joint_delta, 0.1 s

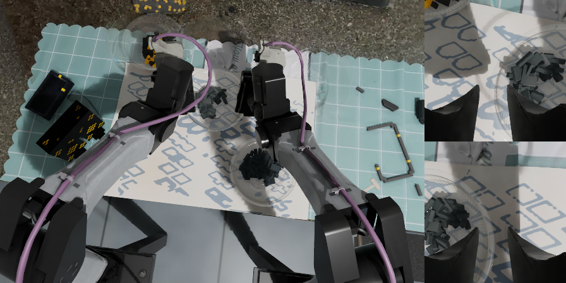R joints 21 111 67 1 2 17, 452 -50 59, 70 24 -68, 13 -97 -20, 34. L joints -19 104 63 -8 -13 -24, 428 109 71, 69 1 -73, 13 -98 12, 32. Camera 157 -1 771, 23 3 -97, 12 -99 0

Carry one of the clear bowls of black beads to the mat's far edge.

R506503496511505503500 L500522496518498501501
